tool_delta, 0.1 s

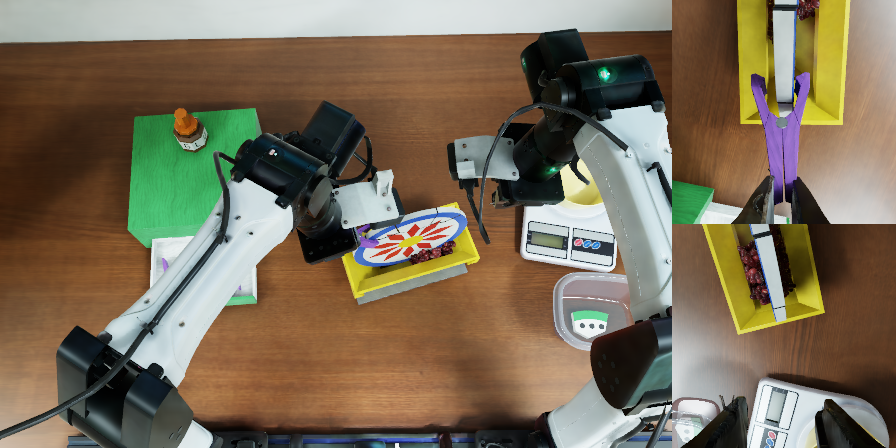R 213 689 306, -17 99 2, -3 -3 100, 30. L -6 720 254, 25 97 6, 28 -1 -96, 10. Camera 906, -1 94 35, 100 1 0

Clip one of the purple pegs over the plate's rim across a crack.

R500500500500500500499 L502503499498501499497
